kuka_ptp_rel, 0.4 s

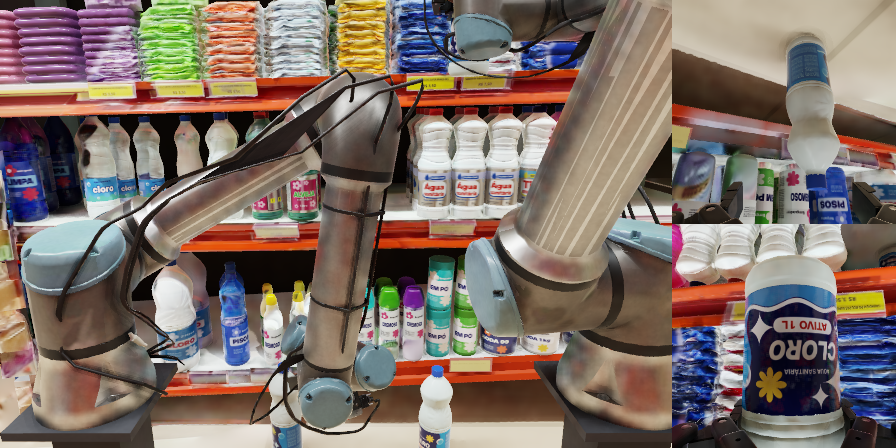R joints 100 -120 125 -173 -111 4, 431 -237 1028, 96 -20 -19, 20 98 0, 72. L joints 9 -28 127 -157 -37 -128, 390 95 272, 75 44 -50, -50 86 0, 87. Camera -562 -4 861, 97 4 -24, 3 -100 -3

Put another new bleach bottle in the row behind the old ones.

R: GRIP(32.9)
L: PTP_REL {A1 1.31, A2 10.31, A3 -7.35, A4 3.29, A5 3.93, A6 -4.82}
L: GRIP(87.2)
